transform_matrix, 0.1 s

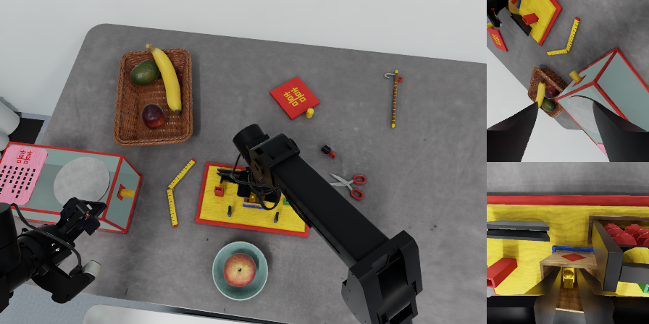R 362 2 37, 1 14 -99, -1 -99 -14, 17. L 234 289 211, 62 -17 -77, -51 66 -55, 62. Camera 144 5 765, 38 4 -92, 11 -99 0
right matrix: 1.000 -0.013 0.006 0.362 -0.014 -0.990 0.142 0.002 0.004 -0.142 -0.990 0.037; gripper: 0.017
left matrix: -0.605 -0.505 0.615 0.234 -0.729 0.663 -0.172 0.289 -0.321 -0.552 -0.769 0.211; gripper: 0.062

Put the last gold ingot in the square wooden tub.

right matrix: 1.000 -0.014 0.007 0.363 -0.015 -0.990 0.141 0.002 0.005 -0.141 -0.990 0.039; gripper: 0.016
left matrix: -0.605 -0.506 0.615 0.234 -0.729 0.663 -0.172 0.289 -0.321 -0.552 -0.770 0.211
